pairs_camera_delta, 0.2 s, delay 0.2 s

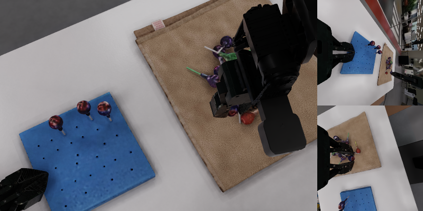R 135 9 717, 0 33 94, -98 21 -7, 25. L -214 133 727, 52 -29 80, 73 63 -25, 0. Camera 745, 0 -41 -91

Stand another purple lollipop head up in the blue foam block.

R: position x=+2 y=-2 z=+0 rotation rx=+0.1 ry=+0.1 rz=+0.1 grip=-25 | L: position x=-3 y=+15 z=+11 rotation rx=-2.2 ry=-1.0 rz=-0.4
